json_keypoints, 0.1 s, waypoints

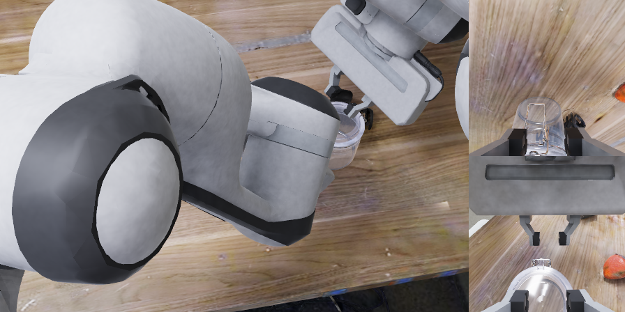R 537 -181 127, -24 54 -81, 90 43 2, 30. L 503 -101 88, 26 -51 -82, 90 44 1, 30. Camera 27 78 880, 51 -9 -86, -18 -98 0
{"right": {"points": [565.2, -246.0, 224.0, 514.0, -191.8, 126.7, 559.1, -170.3, 127.7]}, "left": {"points": [472.2, -39.5, 186.6, 525.5, -90.4, 88.7, 480.9, -112.0, 88.2]}}

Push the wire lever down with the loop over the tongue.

{"right": {"points": [570.6, -270.1, 275.4, 500.6, -226.6, 177.1, 582.9, -188.4, 177.3]}, "left": {"points": [449.6, -8.6, 251.8, 519.4, -52.1, 153.4, 437.2, -90.0, 153.5]}}
